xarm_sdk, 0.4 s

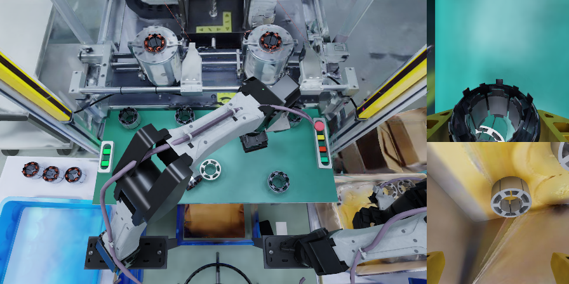R 42 -469 142, -40 9 -91, -22 -98 0, 85. L 311 -94 284, 19 0 -98, -95 -25 -18, 59. Camera 45 -3 944, 34 1 -94, -1 -100 -1
right.set_servo_cartesian([41.6, -469.1, 142.1, 179.9, 24.2, -12.7])
right.set_gripper_position(772)
left.set_servo_cartesian([311.0, -93.9, 283.6, -169.6, -2.5, -75.7])
left.set_gripper_position(535)

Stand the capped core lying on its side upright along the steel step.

right.set_servo_cartesian([78.1, -447.7, 191.3, 179.4, 15.1, -14.7])
right.set_gripper_position(780)
left.set_servo_cartesian([314.5, -95.8, 293.2, -171.8, -16.2, -62.0])
left.set_gripper_position(170)
